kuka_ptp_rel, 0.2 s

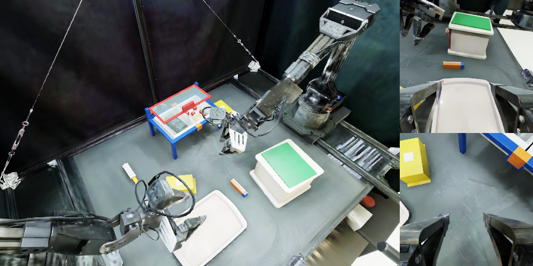R joints -1 6 30 -35 34 68, 73 -58 84, 34 37 -87, 74 -67 0, 49. L joints -19 -22 74 -21 -31 5, -66 160 143, -12 -91 -39, -99 7 15, 63. Camera -246 265 681, 53 -38 -76, -59 -81 0

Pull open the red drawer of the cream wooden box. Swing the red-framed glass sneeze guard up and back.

R: PTP_REL {A1 0.21, A2 -1.03, A3 -0.14, A4 3.63, A5 2.19, A6 -11.11}
R: GRIP(48.3)
